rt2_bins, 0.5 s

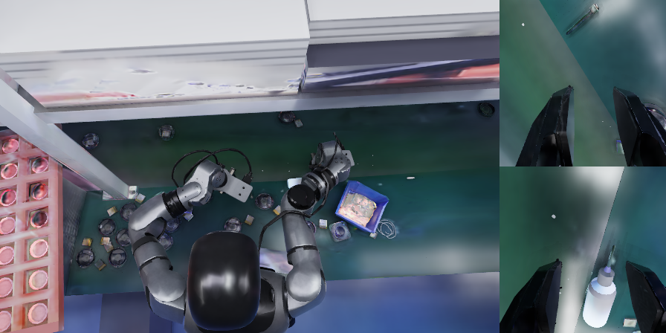R 342 -245 44, 7 0 -100, -98 -19 -7, 48. L 306 18 79, 14 -26 -96, -82 51 -26, 29. Camera 6 -29 1000, 36 -1 -93, -4 -100 0

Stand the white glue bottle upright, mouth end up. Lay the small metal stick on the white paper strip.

0 116 135 128 141 148 111 101 126 105 114 163 135 62 164
